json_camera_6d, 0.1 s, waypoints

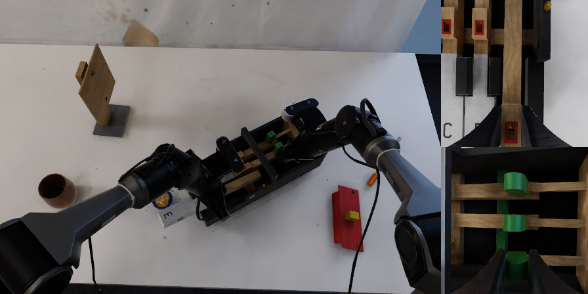R 166 11 849, -36 24 90, 85 -31 42, 18. L -7 95 799, 31 29 91, 48 78 -41, 16. Camera 875, 0 -46 -89
{"right": {"position": [0.166, 0.011, 0.849], "rotation": [-0.381, -0.920, 0.091, 0.852, -0.311, 0.421], "gripper": 0.018}, "left": {"position": [-0.007, 0.095, 0.799], "rotation": [0.823, -0.560, -0.099, 0.479, 0.776, -0.410], "gripper": 0.016}}

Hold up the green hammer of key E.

{"right": {"position": [0.172, 0.004, 0.843], "rotation": [-0.338, -0.935, 0.108, 0.815, -0.233, 0.530], "gripper": 0.013}, "left": {"position": [-0.007, 0.095, 0.799], "rotation": [0.823, -0.560, -0.098, 0.479, 0.776, -0.410], "gripper": 0.000}}
